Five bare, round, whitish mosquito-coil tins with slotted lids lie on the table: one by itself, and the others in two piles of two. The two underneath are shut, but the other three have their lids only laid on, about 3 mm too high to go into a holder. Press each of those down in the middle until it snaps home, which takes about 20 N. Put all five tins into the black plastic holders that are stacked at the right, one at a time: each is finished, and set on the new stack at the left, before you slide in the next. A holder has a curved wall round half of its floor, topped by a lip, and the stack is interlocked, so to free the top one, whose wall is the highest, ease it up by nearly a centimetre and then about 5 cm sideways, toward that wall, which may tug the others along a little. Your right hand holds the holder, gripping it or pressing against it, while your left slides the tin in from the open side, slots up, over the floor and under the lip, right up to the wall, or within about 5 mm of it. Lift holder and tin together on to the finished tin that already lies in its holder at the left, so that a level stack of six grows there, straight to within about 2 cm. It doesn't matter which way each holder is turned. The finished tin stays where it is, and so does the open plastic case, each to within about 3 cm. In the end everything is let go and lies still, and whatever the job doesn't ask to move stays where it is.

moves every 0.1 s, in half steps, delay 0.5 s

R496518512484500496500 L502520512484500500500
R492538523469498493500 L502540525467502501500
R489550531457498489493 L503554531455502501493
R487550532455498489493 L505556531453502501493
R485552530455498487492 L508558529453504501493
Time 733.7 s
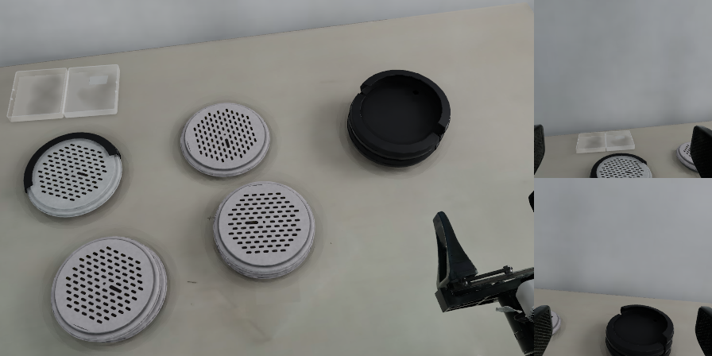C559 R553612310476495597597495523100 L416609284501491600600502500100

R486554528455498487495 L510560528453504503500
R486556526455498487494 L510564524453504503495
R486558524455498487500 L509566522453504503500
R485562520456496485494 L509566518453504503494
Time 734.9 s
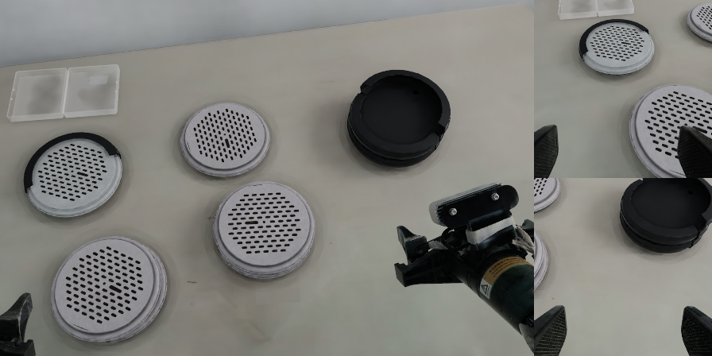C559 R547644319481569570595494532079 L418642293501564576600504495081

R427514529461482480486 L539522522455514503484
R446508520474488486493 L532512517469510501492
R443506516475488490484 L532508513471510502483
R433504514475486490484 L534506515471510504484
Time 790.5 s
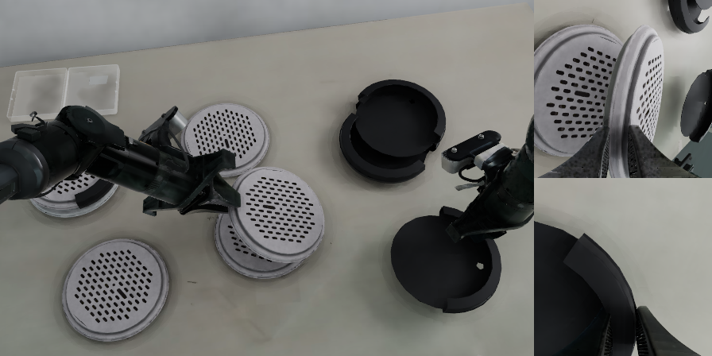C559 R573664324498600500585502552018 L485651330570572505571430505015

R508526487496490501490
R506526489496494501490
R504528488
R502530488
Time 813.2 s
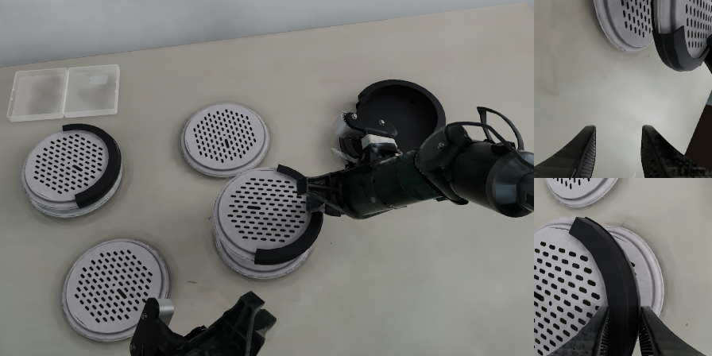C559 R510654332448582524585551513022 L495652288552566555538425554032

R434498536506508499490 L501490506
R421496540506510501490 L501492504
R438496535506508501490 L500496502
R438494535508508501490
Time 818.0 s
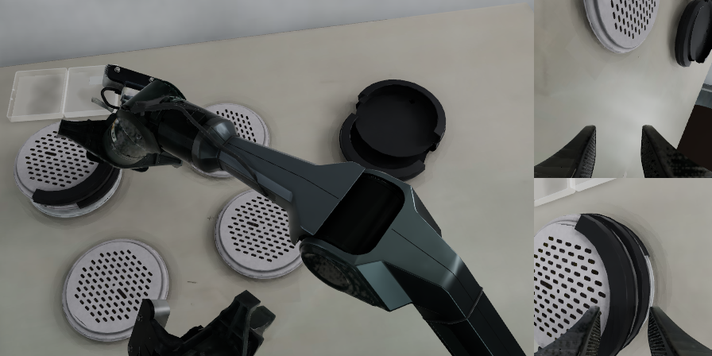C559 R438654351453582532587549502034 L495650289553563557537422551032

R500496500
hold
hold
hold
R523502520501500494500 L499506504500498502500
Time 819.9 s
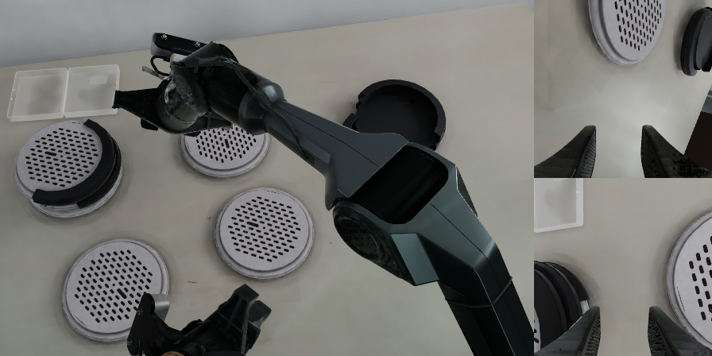C559 R459653367461585536592539508034 L494653292549565558538424553032

R563504524497500491500 L497518520496492501500
R569504525497498491500 L497518522498492502500
R579504526498498490500 L494518525498490502500
R565504522497500493500 L495516521498492502500
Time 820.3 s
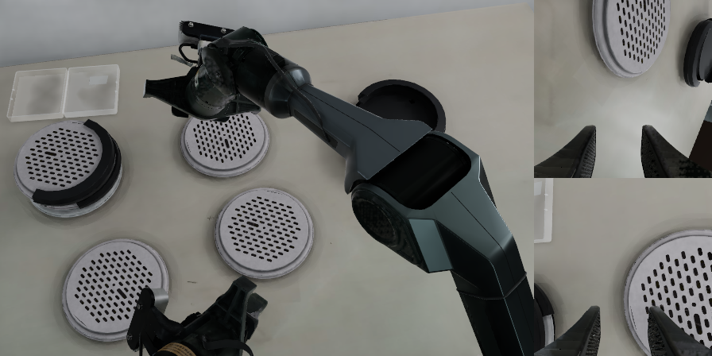C559 R470653373465586537594533510034 L492655295546566559537425555032

R566504518497500493500 L497514522498492502496
R570506517497498493500 L496514524498492502500
R580506518497498491500 L494516523498492502500
R564504516497498493500 L495516517498492502500
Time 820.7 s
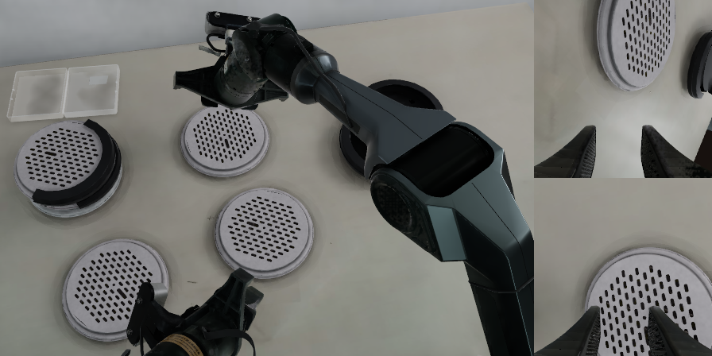C559 R481653378469588537595528512034 L491657297543568560537426557032

R567504514497498493500 L496516516498494502500
R571504511495498493500 L495514517498492502500
R583504511495498493500 L495514521498492502500
R566504508495500495500 L495512517498494502500
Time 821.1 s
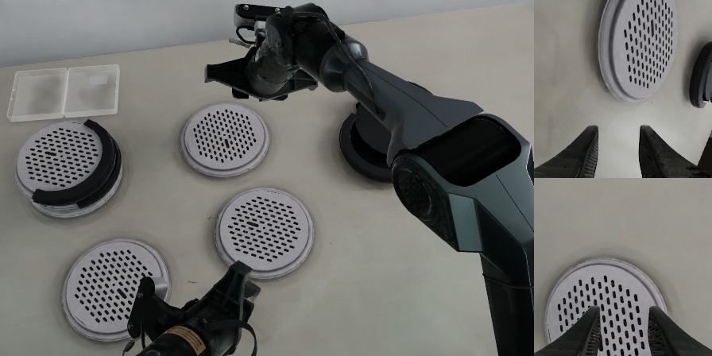C559 R494654383473589537596523513034 L490659300540568561536427558029

R568504506497500495500 L495514517498494502500
R572504505497498493500 L496514516498494502500
R580504504495496493500 L496516516498494502500
R564502506497498495500 L496512514498494500500
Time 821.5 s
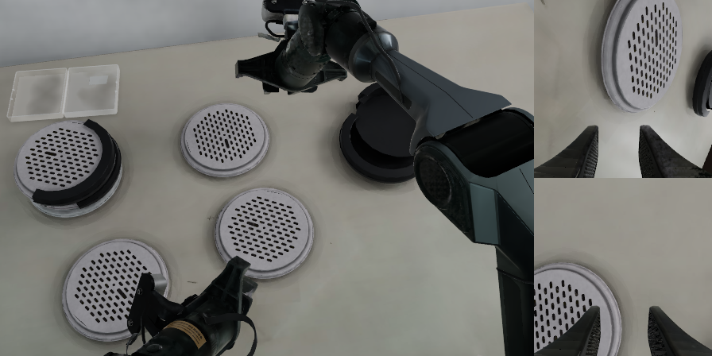C559 R505654385477590536597519515034 L489660302539569561535428559029

R566502502495498495500 L496512514498494500500
R571502499495498495500 L496512516498494500500
R582504496495496493500 L498512516498494500500
R565504496495500495500 L498510514
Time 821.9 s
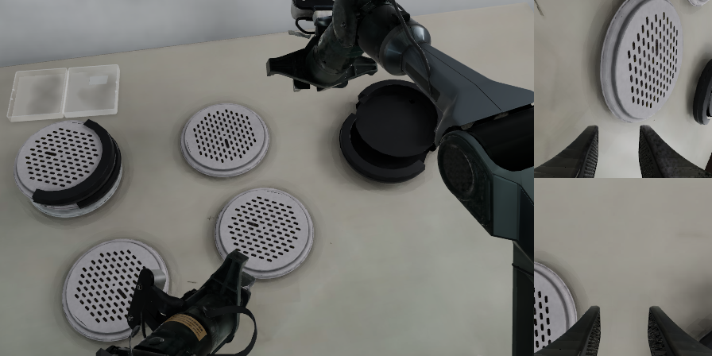C559 R517654387480591536597515517034 L489662304537570562535428560029

R568504494494498497500 L498510512
R572502491494498497500 L498510514498494500500
R580502490495496495500 L498510514498494502500
R564502492494498497500 L498510512
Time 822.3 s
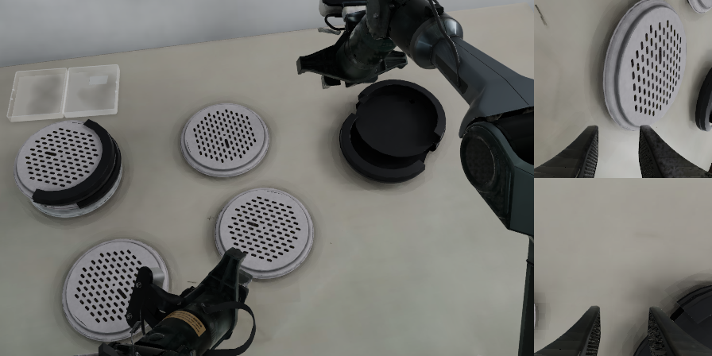C559 R527654388482592535597512519034 L488663305536570562534429561029

R565504488494498497500 L497510510
R569504484494498497500 L497512510498494500500
R580504480495496495500 L496512512498494500500
R563504485 L498512510498494500500
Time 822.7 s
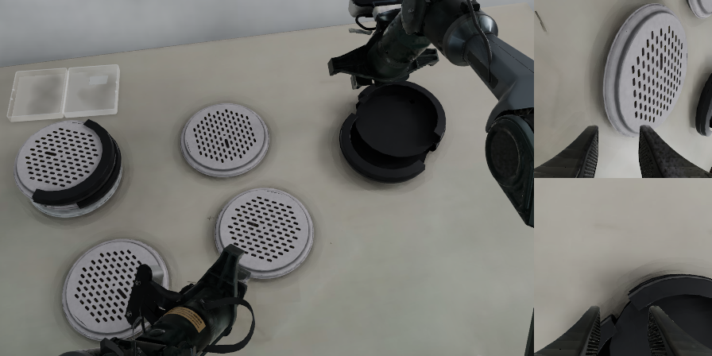C559 R541654388485593534597508521034 L488663307535570562534429561029

R557502484494498499500 L498510512498494500500
R551502482494498499500 L496510512498494500500
R547502481494498499500 L496508512498494500500
R539504484 L497508510
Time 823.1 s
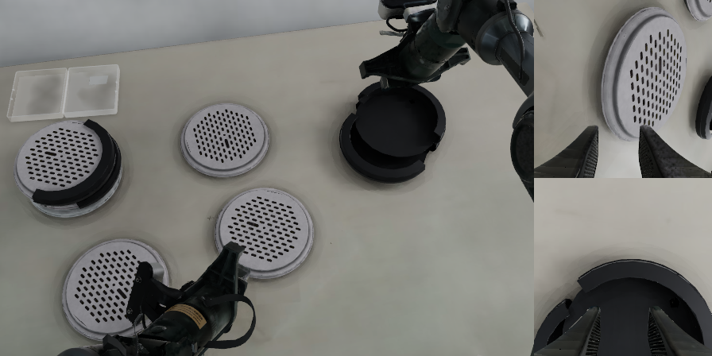C559 R551654387487594532597505524034 L487664307534571562534429562029

R531504484 L498508510
R524504486496500501500 L497510510
R522502487 L497510510
R520502489 L497510508498494500500
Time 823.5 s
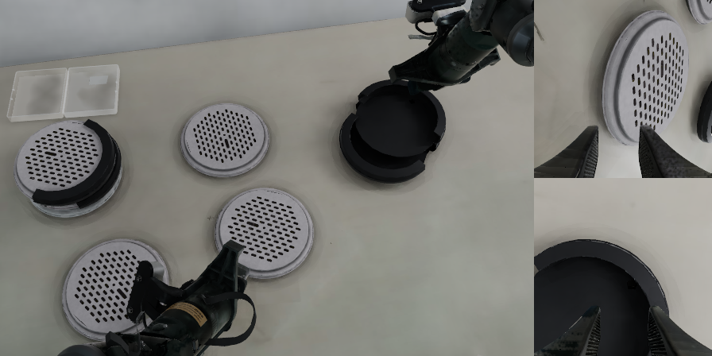C559 R561654385489594531597503526034 L487664308533571563533429562029

R514502488 L499510506
R512502490495500503500 L499510508
R512502490 L499508508
R514502488 L498508510
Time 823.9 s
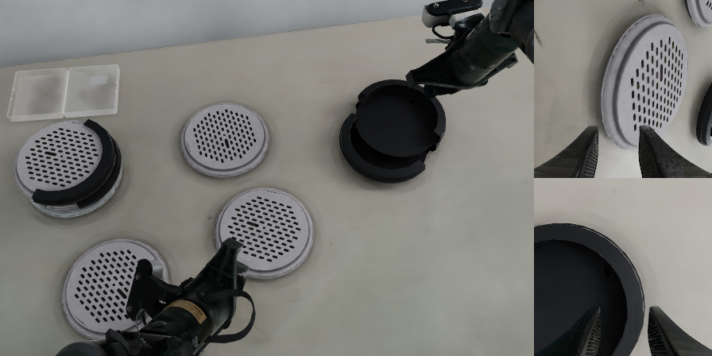C559 R565654384490595531596502527034 L486665309533571563533429563029

R511502492 L498506510
R505502493 L501506508
R501502492 L501506508
R499502494 L501506506
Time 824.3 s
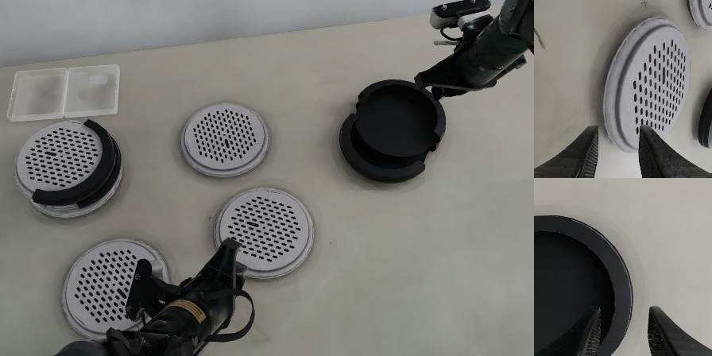C559 R568654383490595530596502528034 L486665309532571563533430563029

R499502494 L501504506
R499502494 L501502504
R499502494
hold
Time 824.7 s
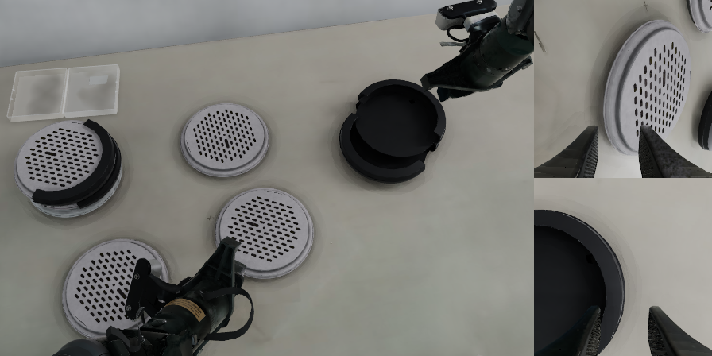C559 R570654382490595530596501528034 L486666309532571563532430563029

hold
hold
hold
R492520513500486498500 L500518512500498500493
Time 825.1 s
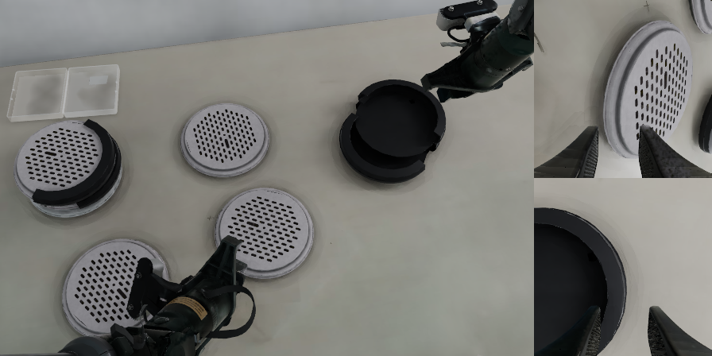C559 R569654382489595529596503527034 L486666310531571563532430564029

R484540524500474498500 L502536525500498500493
R484552528500474498500 L508540529
R484556528500480500500 L512536528
R486546524502490498500 L512524524
R490534525504494499500 L513516520
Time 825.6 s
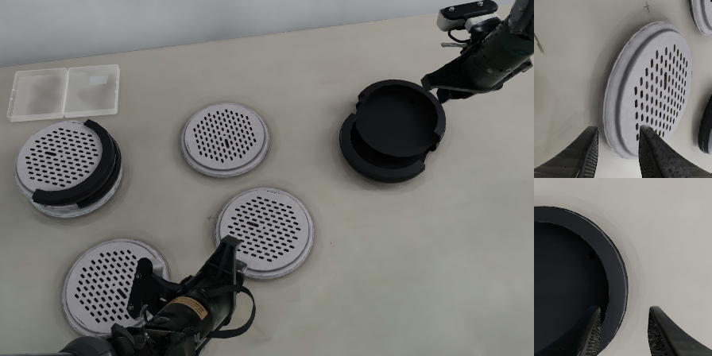C559 R569654382488595529596504528034 L486667311531571563532430564026

R493520521504498499466 L507512509500502502478
R494510515504498499466 L500512500498502502478
R494504513504498499481 L497514493495502503480
R494504513504498499482 L495514493495502503480
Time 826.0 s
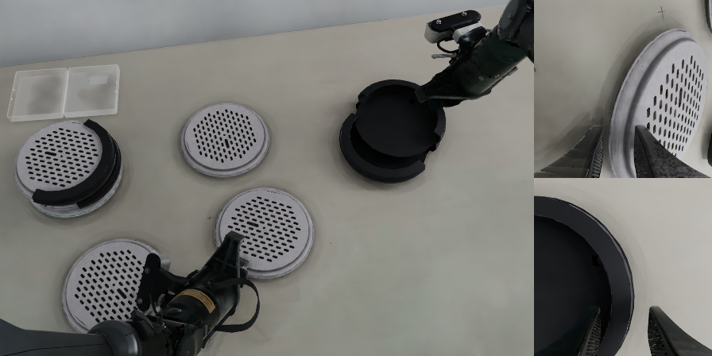C559 R568663384485596525592505538034 L487673316531571564530429564023

R494504513504498499483 L495514491495502503481
R494504513504498499483 L495514491493502503490
R494496511509498495490 L495496491495500503490
R497490508511498492490 L495478491
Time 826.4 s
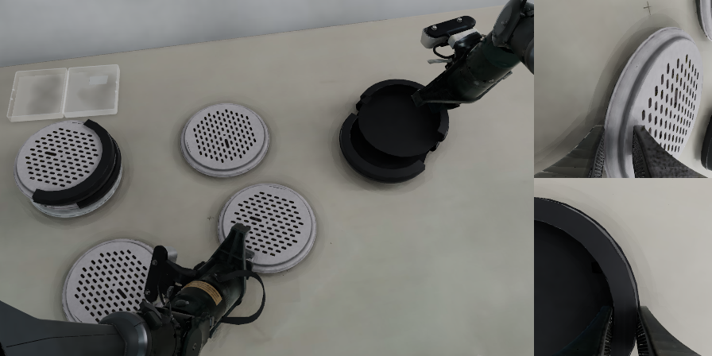C559 R568665385485596525592504539018 L489673318531569565530428563021

R509490520509498493490 L497454491
R521490534505498495490 L499434492
R531490547 L501430494
R535492546 L503434496498502498482
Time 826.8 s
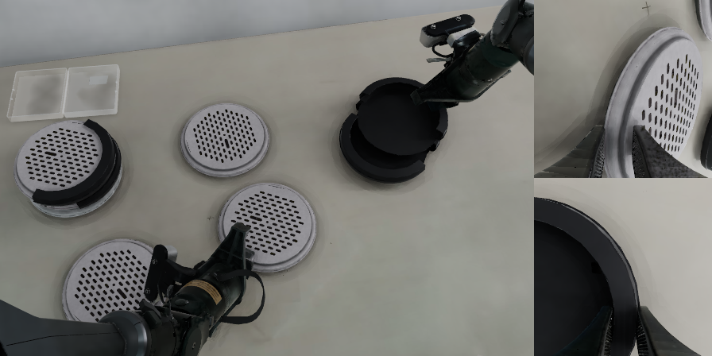C559 R567664386485595528592503539018 L489673318532569565530428562021

R536498532 L504444501501500496483
R531472519 L506444503503500496484
R524442512 L505438505503500496485
R519448505 L505446505
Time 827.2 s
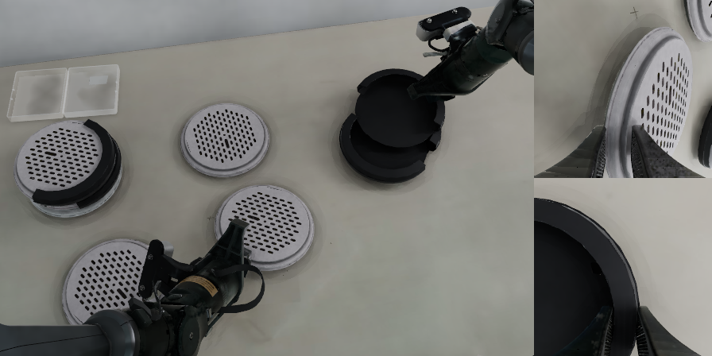C559 R567663392486594533592499540018 L488666317530572563532431564018

R514468498 L507458505505500495490
R513492492 L507468507505500495490
R513502492496504499490 L507470507507500495490
R513500492 L507470507505500495490
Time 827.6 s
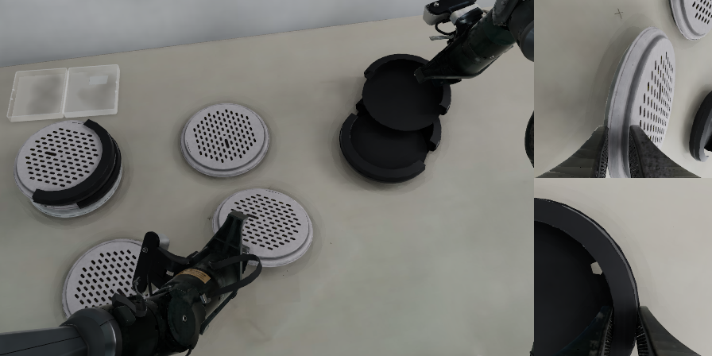C559 R571658399486594533591499541018 L487660316529574561533432566015

R513500494 L507470507505500495490
R511500494 L507476507505500495490
R507500495 L503486505
R504498499 L502494502
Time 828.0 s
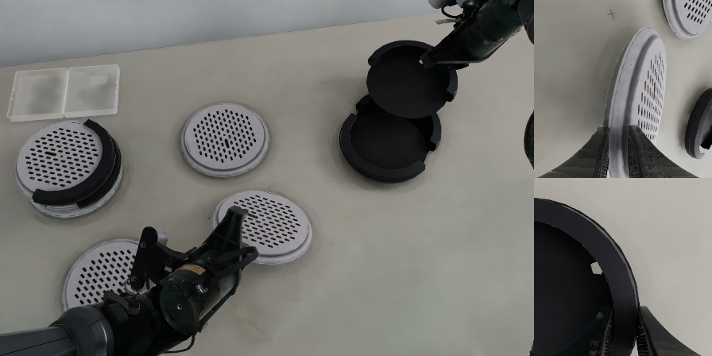C559 R571656399486594533591499542018 L487659316529574561533433566015

hold
hold
hold
hold
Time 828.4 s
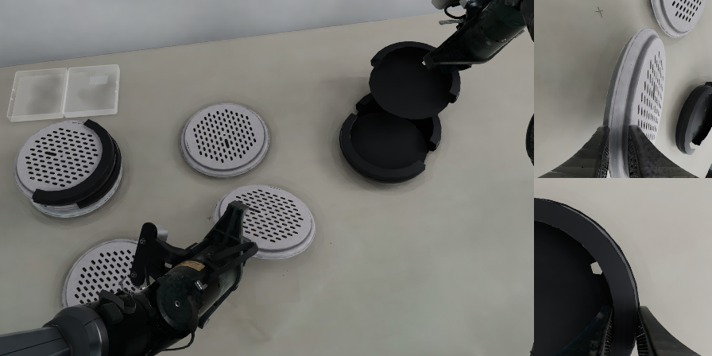C559 R572656398487594532591499540018 L488656317531572562532431565015

hold
hold
R481502481 L488500472
R461506462498498500490 L476502446504500499490
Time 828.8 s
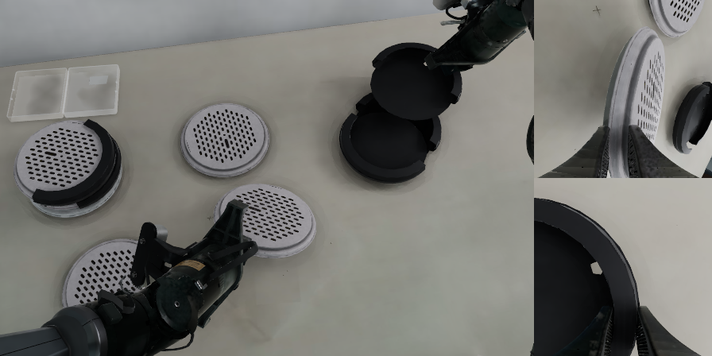C559 R573656398487594531591499540018 L488656317531572562531430565015

R463506466 L475504450
R453504466 L477508442
R448502460 L474506433504500501490
R441504452 L468508420
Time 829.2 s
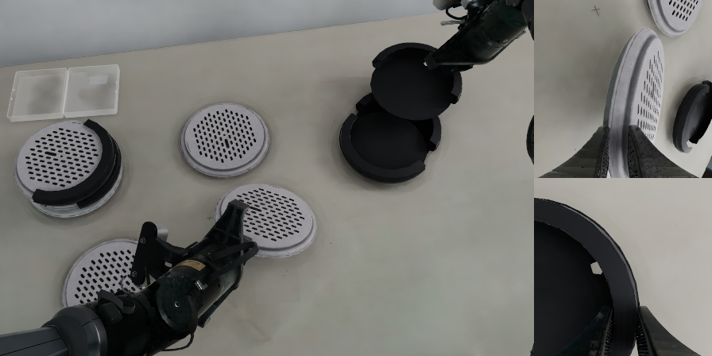C559 R572657396487594530592500540018 L487655315531571563531430564015

R451502464 L473508437504498501490
R449502462502498500490 L473506439504498499490
R445504453 L468506432
R438506444 L463508424504498499490
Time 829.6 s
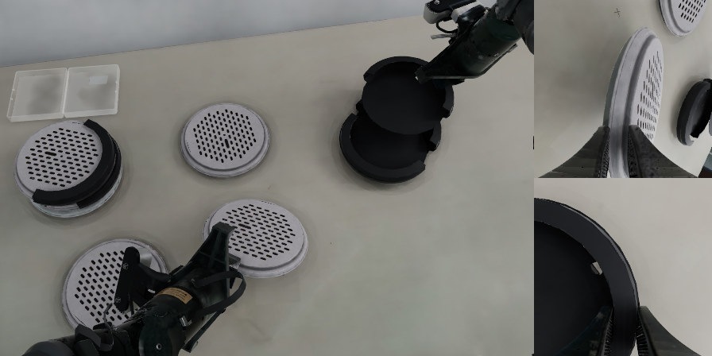C559 R567658390487595529592500540018 L484655307532570564530429563014

R448504456502498500490 L467508440
R446502455 L467508448
R443500451502498502490 L469506449504496501490
R438500442 L466508444504496501490
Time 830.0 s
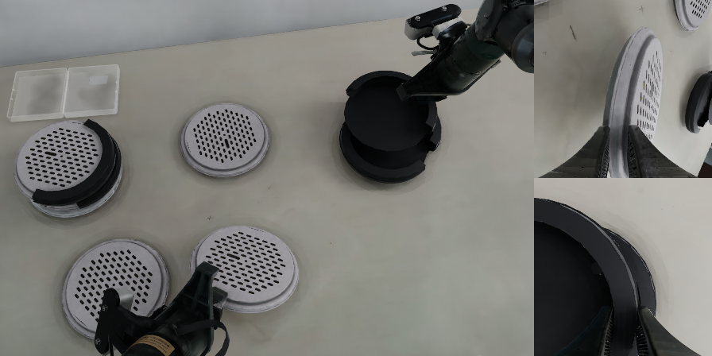C559 R559658382487595528592500540018 L480656295533568565531427561014

R448500456 L470508459504496503490
R448500454502496500490 L472506469504494503490
R445500449 L474506474504496503490
R438500440 L474506474
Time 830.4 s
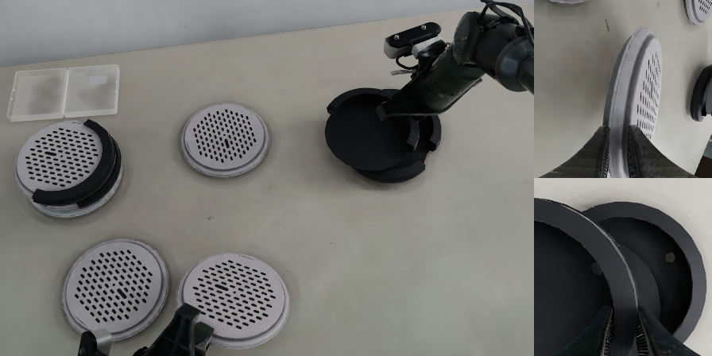C559 R550659373487595528591501541018 L477656285535567566530426560014

R448500454 L475506480
R450504454502498502490 L478506484
R445508449 L480506487
R440512440500498502490 L478506486
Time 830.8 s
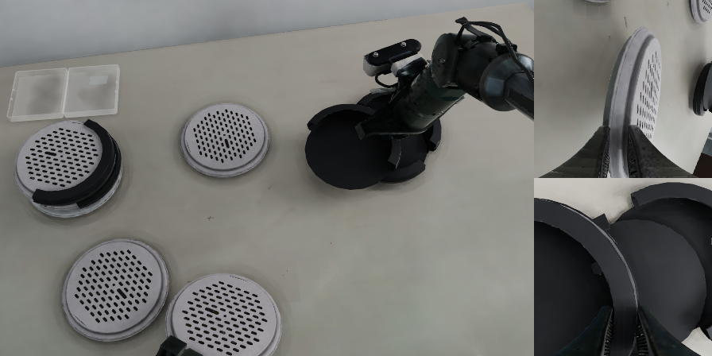C559 R542659365486595527591501542018 L474656278535566567529425559014

R450510454 L479506491
R450514454 L480506497504496503490
R447518449 L484506502504496503490
R442524441502498502490 L486506502
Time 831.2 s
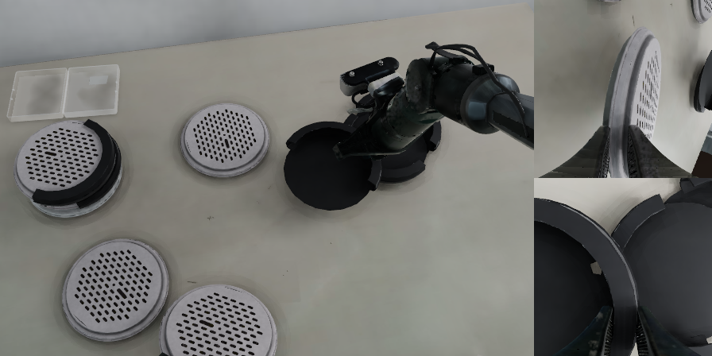C559 R534659356486595527591502542018 L473656275535565567529424559014

R454520455 L486506502501498504490
R454520455 L486506502503498507490
R449520452502496502490 L488506502503498507490
R454518457 L491504503
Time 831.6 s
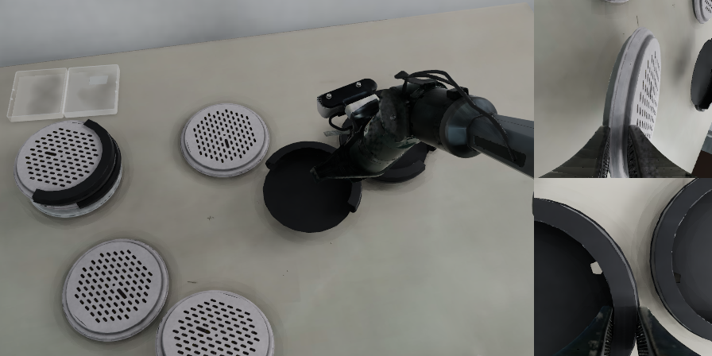C559 R525661348486595526591502542018 L472656273535565568527424559014

R461522462 L494504501
R470528469 L496504499
R481524479
R488528484
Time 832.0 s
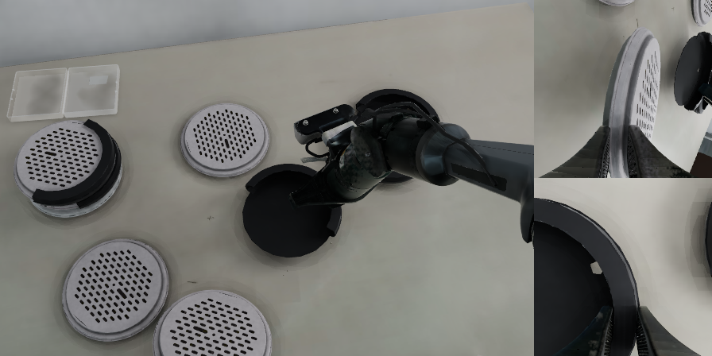C559 R518665340485595526590503543018 L471656273534564568527423558014

R494532489
R495528491
R497522491
R497514491498496500517
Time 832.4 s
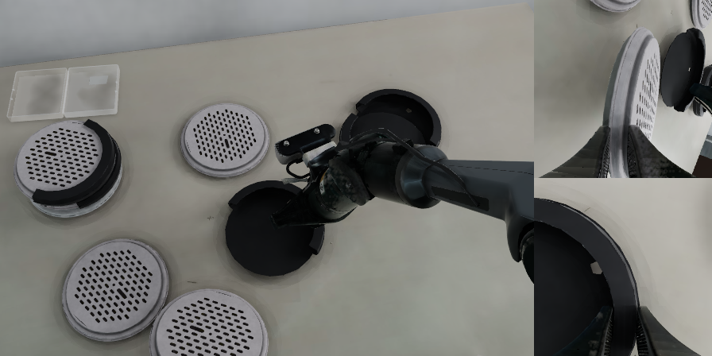C559 R513667335484595527590503543018 L470656273533564569528424558014

R497512491498496500517
R497512491498498500512
R497512491
R499510492
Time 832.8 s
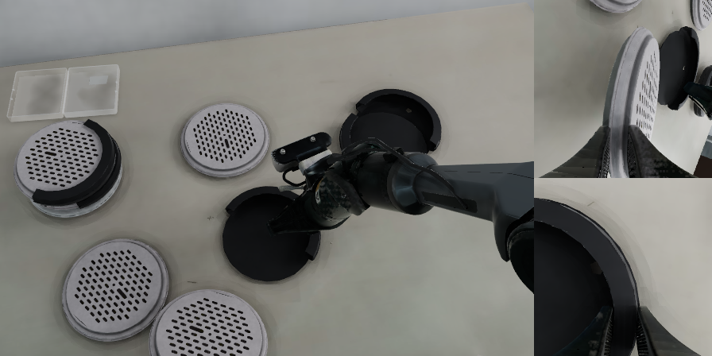C559 R512670335484595527590503543018 L470656273533565569528424558014

R501508492
R500504498493494505500
R497500504490490511500
R499498508485488518500
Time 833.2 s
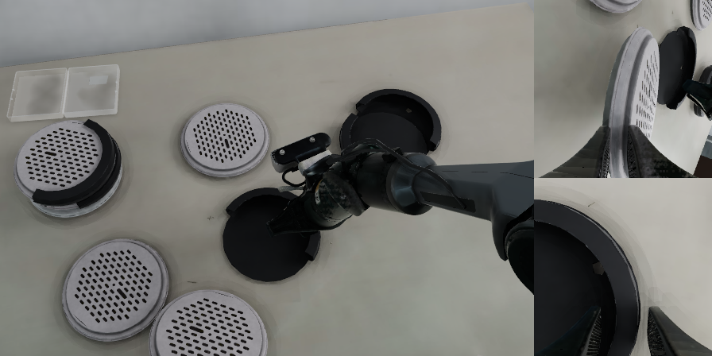C559 R512670335484595527590503544033 L470656273533565569528424558014

R498494514484488522500
R496490516480484527500
R494490515477480531500
R492488515474476535500
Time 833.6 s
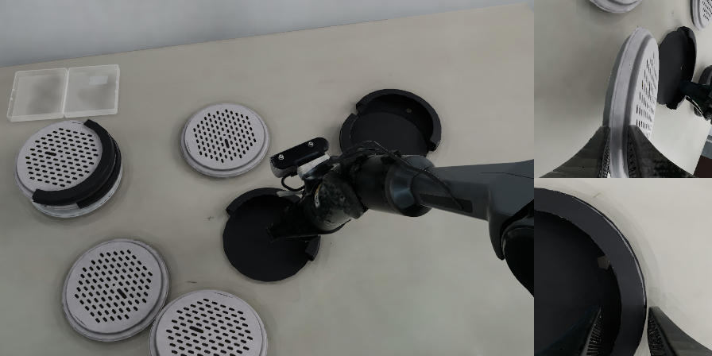C559 R511672333481595524588506547033 L470656273533565569528424558014

R490488513474476536500
R490486511472474538500
R490486511472476538500
R493486507482482528500
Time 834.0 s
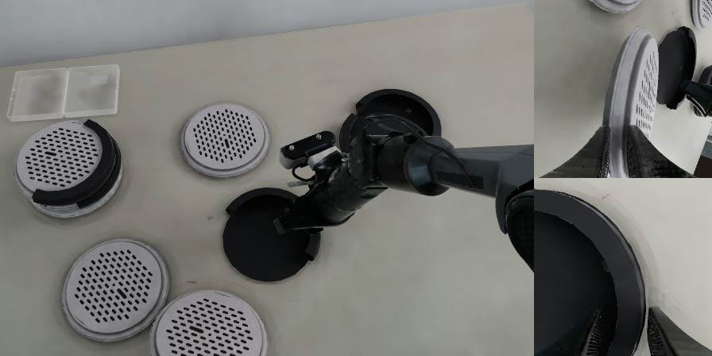C559 R511672335467594511583523551033 L470656273533565569528424558014

R493486503491490517500
R496488501497496508500
R498488502
R499490504
